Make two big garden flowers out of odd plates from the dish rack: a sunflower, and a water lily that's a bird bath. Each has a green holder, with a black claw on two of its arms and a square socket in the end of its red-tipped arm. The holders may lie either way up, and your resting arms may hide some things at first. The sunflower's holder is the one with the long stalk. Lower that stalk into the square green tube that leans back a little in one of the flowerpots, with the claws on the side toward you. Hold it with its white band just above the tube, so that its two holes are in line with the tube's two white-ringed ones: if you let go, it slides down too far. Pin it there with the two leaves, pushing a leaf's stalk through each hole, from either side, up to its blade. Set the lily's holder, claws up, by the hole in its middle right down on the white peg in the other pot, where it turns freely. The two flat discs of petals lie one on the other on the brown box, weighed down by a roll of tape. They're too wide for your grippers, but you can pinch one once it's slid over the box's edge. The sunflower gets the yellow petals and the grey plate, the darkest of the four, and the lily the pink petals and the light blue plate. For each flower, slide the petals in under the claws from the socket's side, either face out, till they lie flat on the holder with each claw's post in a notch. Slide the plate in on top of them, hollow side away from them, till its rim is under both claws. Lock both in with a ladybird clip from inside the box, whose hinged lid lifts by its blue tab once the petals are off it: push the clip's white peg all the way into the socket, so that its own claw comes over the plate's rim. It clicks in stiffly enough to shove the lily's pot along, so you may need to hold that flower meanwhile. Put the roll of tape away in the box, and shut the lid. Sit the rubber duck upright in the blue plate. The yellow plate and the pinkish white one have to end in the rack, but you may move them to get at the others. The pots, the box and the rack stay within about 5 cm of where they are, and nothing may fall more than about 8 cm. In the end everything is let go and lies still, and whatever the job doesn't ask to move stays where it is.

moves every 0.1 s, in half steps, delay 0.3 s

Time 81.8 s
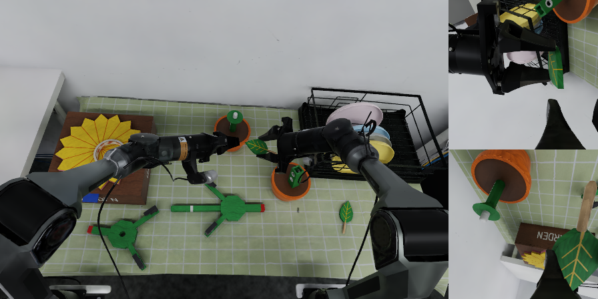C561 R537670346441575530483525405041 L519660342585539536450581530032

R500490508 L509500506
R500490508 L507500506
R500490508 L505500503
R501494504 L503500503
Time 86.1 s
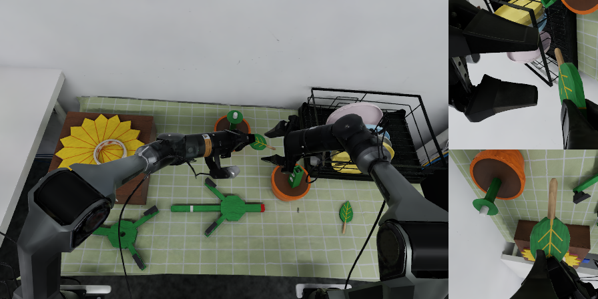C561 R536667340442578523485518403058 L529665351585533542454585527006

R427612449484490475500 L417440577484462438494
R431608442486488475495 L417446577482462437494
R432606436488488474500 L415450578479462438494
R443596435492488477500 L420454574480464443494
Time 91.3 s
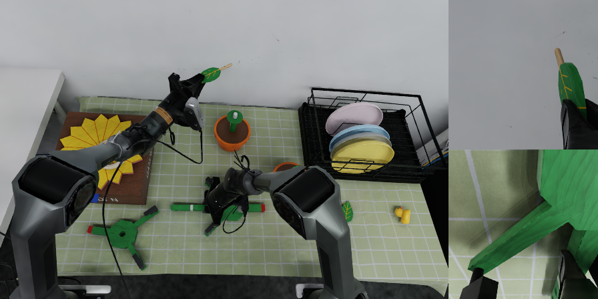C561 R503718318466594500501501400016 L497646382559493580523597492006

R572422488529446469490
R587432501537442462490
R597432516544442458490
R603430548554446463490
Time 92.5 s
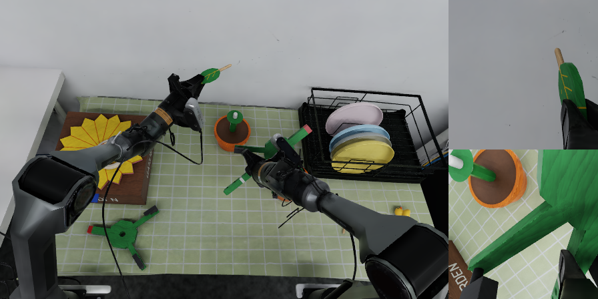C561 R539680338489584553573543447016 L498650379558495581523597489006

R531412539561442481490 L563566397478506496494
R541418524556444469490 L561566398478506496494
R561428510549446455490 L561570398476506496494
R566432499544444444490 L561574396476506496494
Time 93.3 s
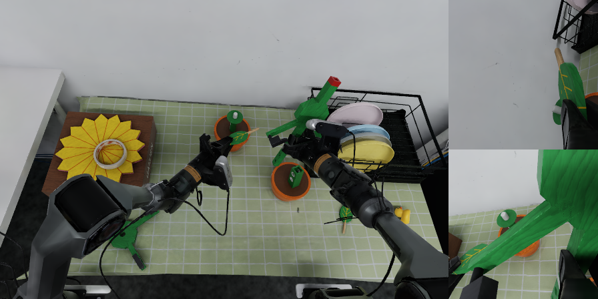C561 R561658349472554579595523518016 L521674346565513575524590463006

R515512483509480482490 L559582398472506495494
R506512491506490491490 L554576423478504496494
R505512495505496497490 L552566452484502498494
R504506499 L550550482492500498494
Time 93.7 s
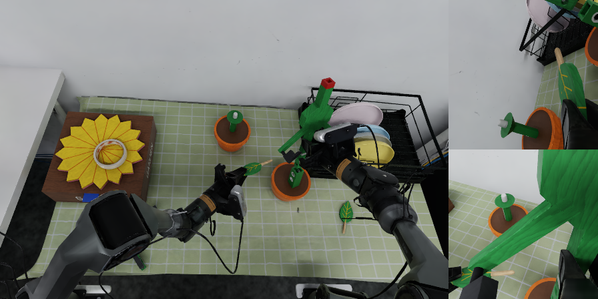C561 R565657345465555576591502541016 L531687329568522571524584451006

L546540500
L533532501
L521526497
L512518493
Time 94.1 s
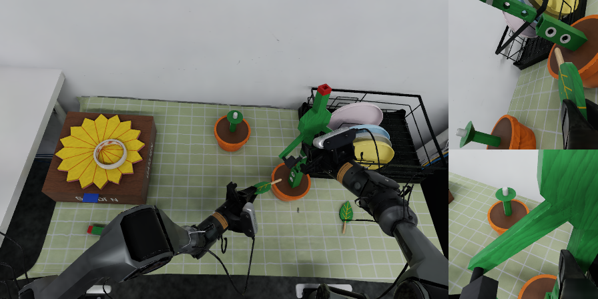C561 R565659344464554576590500543016 L539696324568524569526581447006

L506512491
L505510491
L505510491
L505510491
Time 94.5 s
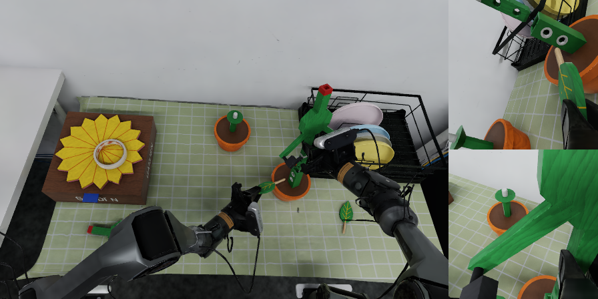C561 R566659344464554576590500543016 L541698325568524570527580447006

L505510491
L504508493
L503504495
L501502496
hold
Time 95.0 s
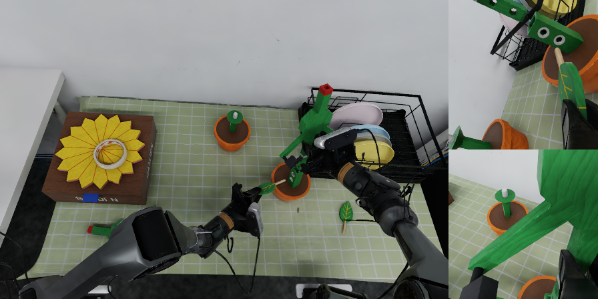C561 R566659344464553576590500543016 L542699324568525569525580446006

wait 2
R500506500
R501514498
R501512498
R501506498
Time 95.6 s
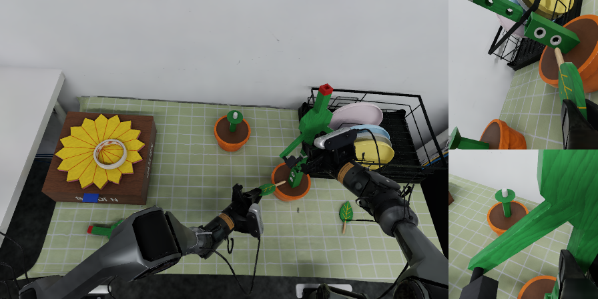C561 R566659344464554576590500543016 L542699324568526569525580445006

hold
hold
hold
R498502501504498501490
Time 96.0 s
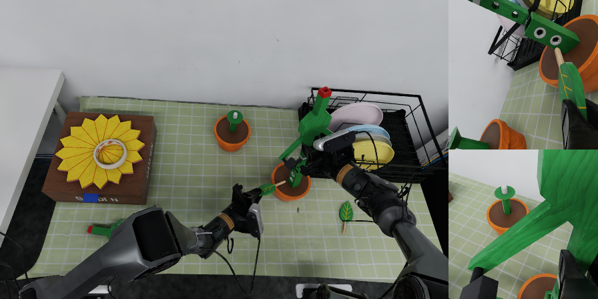C561 R566661344464554576591500543016 L542699324568526569525580445006

R495504503
R497506503
R499508502
R498508499
R499510498
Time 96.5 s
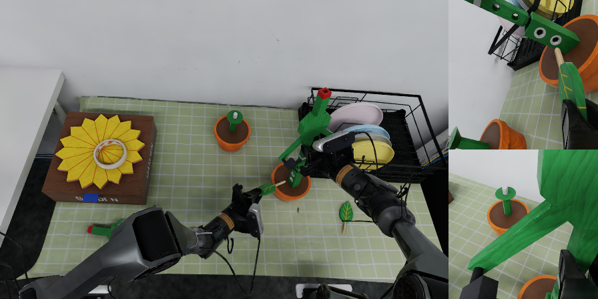C561 R566661344463552577590500543016 L542699324568526569525580445006

R499510496
R501510496
R501512496
R502518494
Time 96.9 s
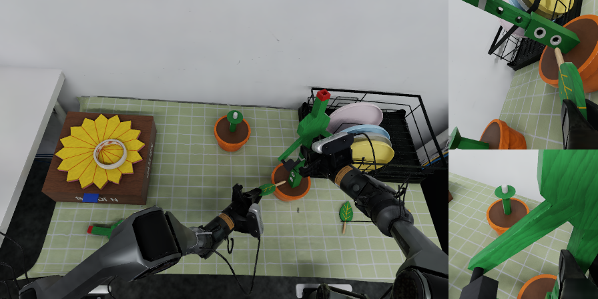C561 R566663344463552577590500543016 L542699324568526569525580445006

R502516494
R502520494
R502522492
R502522492
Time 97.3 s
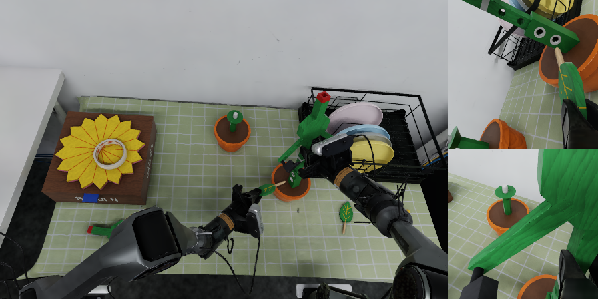C561 R566664344463551577590500543016 L542699324568526569525580445006

R502522492
R502524492
R502524492
R502524492
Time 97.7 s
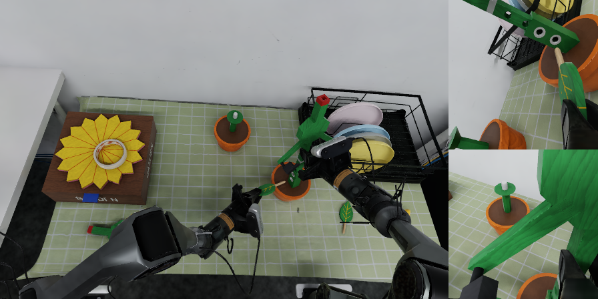C561 R566666343463551578590500543016 L542699324568526569525580445006

R502524492
R502522492
R502524492
R502524492
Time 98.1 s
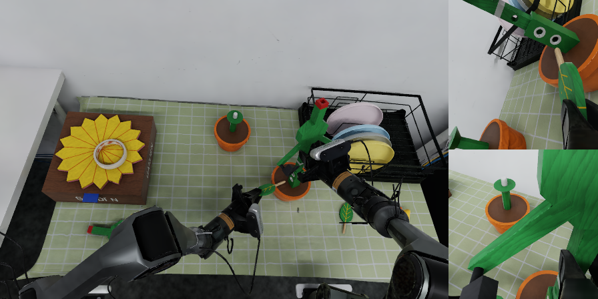C561 R566669343463551577590500543016 L542699324568526569525580445006

R502524492
R502524492
R502524492
R502522494
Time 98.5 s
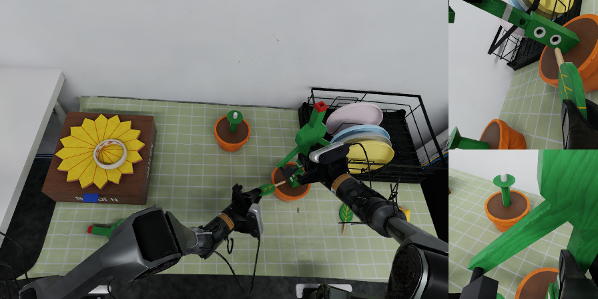C561 R566671343463551577590500543016 L542699324568526569525580445006

R502522494
R501522496
R499518496
R499512498
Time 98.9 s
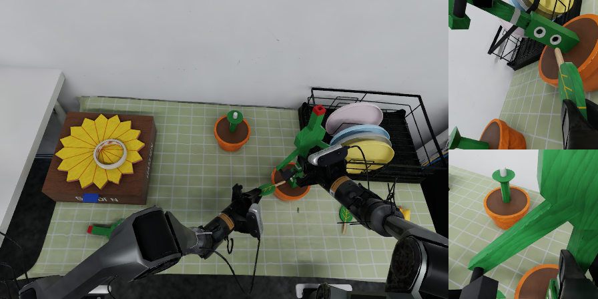C561 R567674342463552577590500543016 L542699324568526569525580445006

R499506498
R497504497
R497502497
R497502497
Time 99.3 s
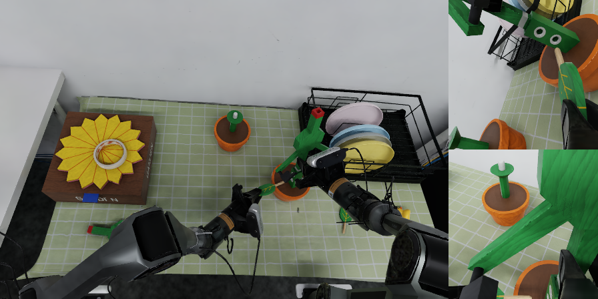C561 R567676342463553577590500543016 L542699324568526569525580445006

hold
hold
hold
hold
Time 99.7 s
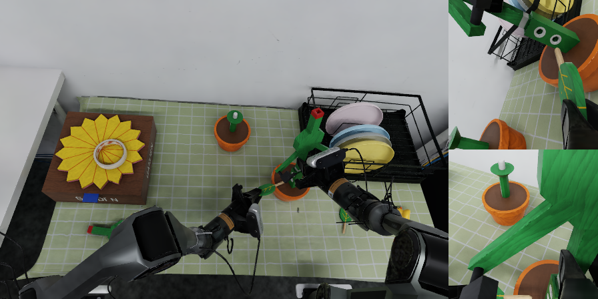C561 R567676342463552577590500543016 L542699324568526569525580445006

L505500503496500499494
L510500509494498498494
L516500509
L521500508
L521502506
L520506503
L514508502
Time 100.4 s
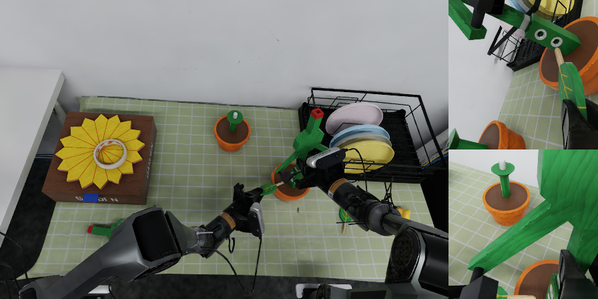C561 R567676342463552577590500543016 L544699325568526569526579445006

L510508501
L506508502
L503508503
L503508503
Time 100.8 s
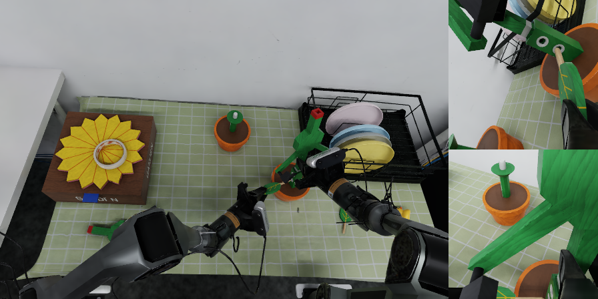C561 R567676342463552577590500543016 L546698325568526569527579444006

L503508503
L501506502
hold
hold
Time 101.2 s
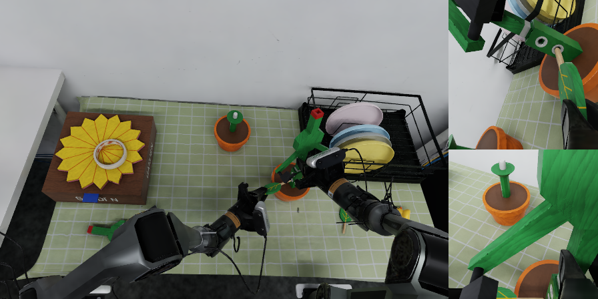C561 R567676342463552577590500543016 L546699325568526569526579444006

hold
hold
L501500502
L505500505499500502494
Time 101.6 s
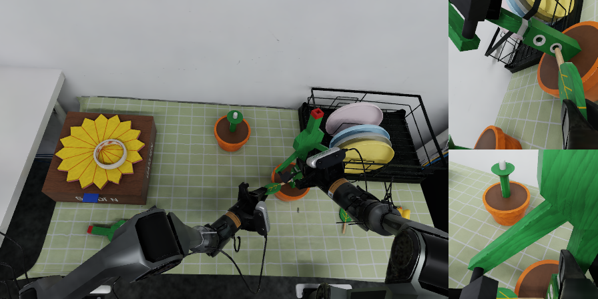C561 R567676342463552577590500543016 L546699325568527569526579444006

L507500506
L507500506
L505500505
L507500506
L507500506
L507498506
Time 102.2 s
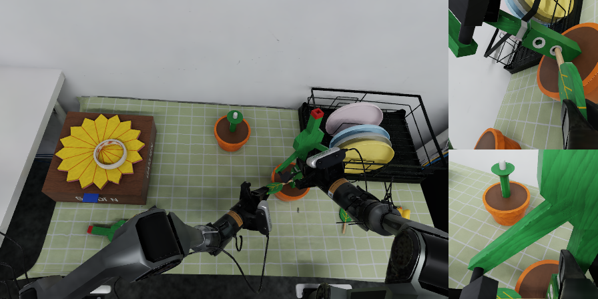C561 R567676342463552577590500543016 L547699326568528568525579443006

L509498506
L512500508
L500500500
L500500500
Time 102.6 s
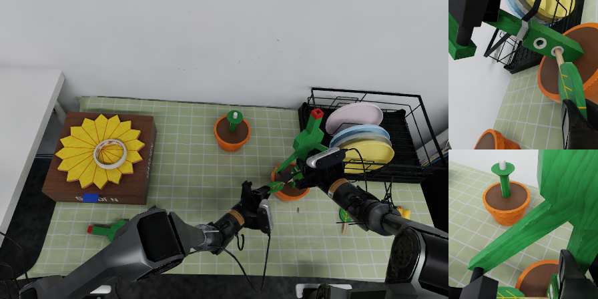C561 R567676342463552577590499544016 L548699326567528569525578443006

hold
hold
R499498502502500501514
R499498502502500501505
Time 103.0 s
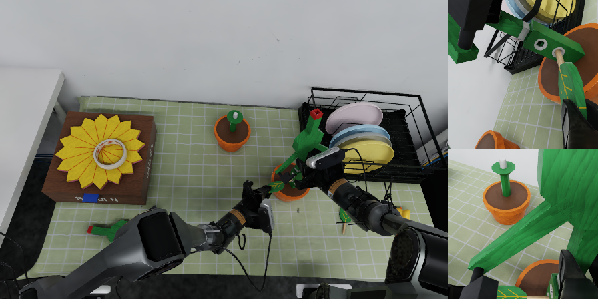C561 R567677342463553577590499544016 L549699327567528569525579444006

R499498502502498499518
R503498505503500497514
R503498505503500497508
R503500503
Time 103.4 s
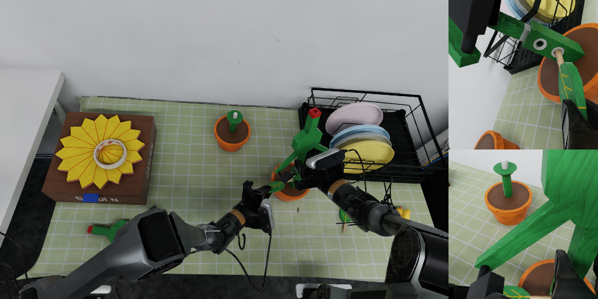C561 R566677341462552577590501544029 L549700327567528569525578443006

hold
hold
L506498502
L511498505
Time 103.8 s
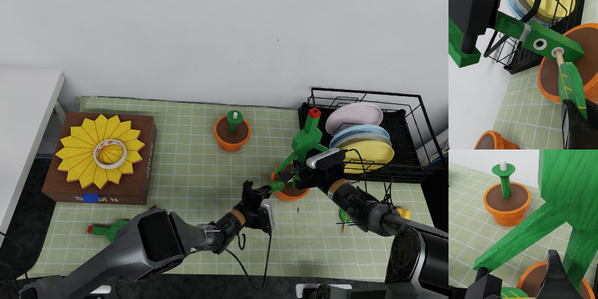C561 R567676342463552577590500544037 L549700327567528569525578443006

L517498507
L520498510
L522498510
L522498510
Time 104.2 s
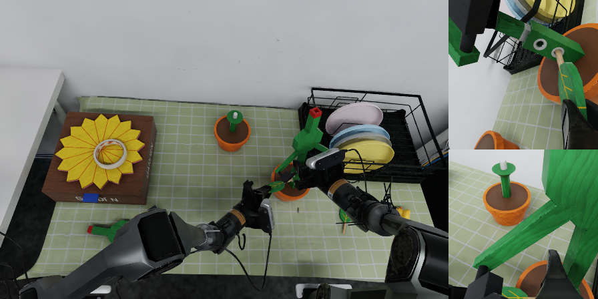C561 R567677342463552577590499544037 L549700327567528569525579443006

L522498510
L520498510
L520498512
L520498510
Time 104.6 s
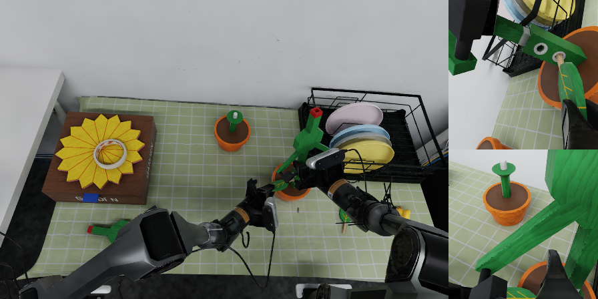C561 R567677342463552577590499544037 L552700328568528568524579443006

L514498508
L511500505
L507500504
L508500502
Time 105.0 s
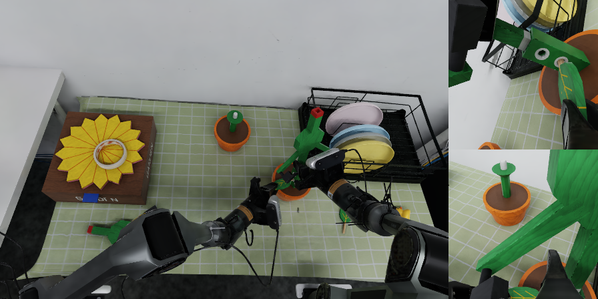C561 R567677342463552577590499544037 L554700329567528568525579443006

L506500502
L506498502
L504500501
hold
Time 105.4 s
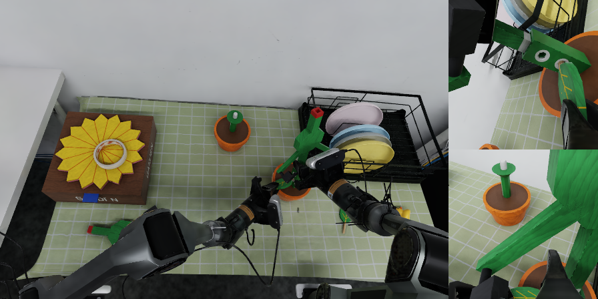C561 R567677342463552577590499544037 L555700330567528568525579443006

hold
hold
hold
hold
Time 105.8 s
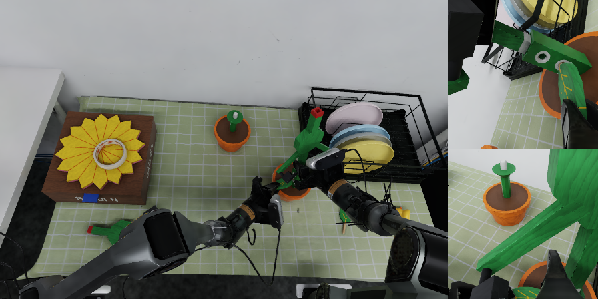C561 R567677342463552577590499544037 L555700330567528568525579444006

L504500501
L505500503
L505500503
L504500501
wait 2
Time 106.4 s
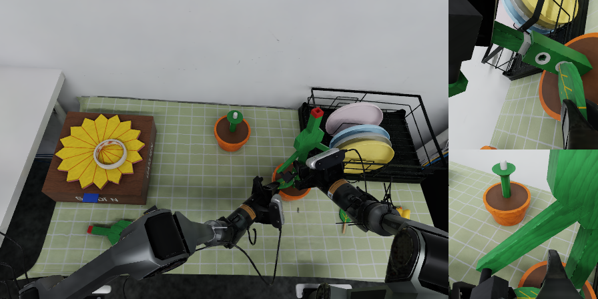C561 R567677342463552577590499544037 L556700330567528568525579443006

hold
R515480469498500499500 L500500500500500500514
R532462436496500499500 L500500500500500500505
R550482422485508496500 L493500496500500500510
R556516424473516493500 L484502491500500500506
R571560438460530485507 L454504477
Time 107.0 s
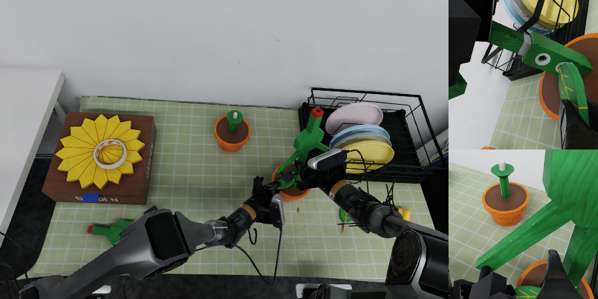C561 R569673338464551578590499543037 L556699330567528569525579444014

R587590447452542479507 L429500464
R615582467454554471507 L439492467
R634564480461560467500 L459486475
R626528509477558471505 L481482485
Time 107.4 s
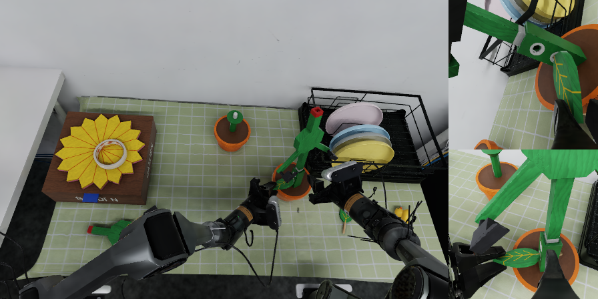C561 R579679328476566571595501531043 L550702328566530569524579443019

R613496535490552477500 L492482490
R615492519481556478505 L498486493
R620498493469560477500 L498488493
R591506479469546485500 L498488493
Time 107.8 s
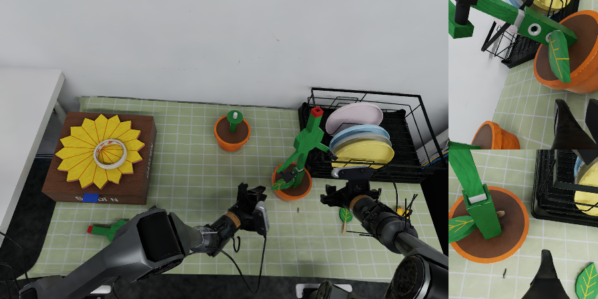C561 R598686328508578562599488502049 L545701325566529569524579443019

R559514472465538499500 L500490494
R536520474464534509500 L501494496
R528546466452532524508
R519572453443532536508
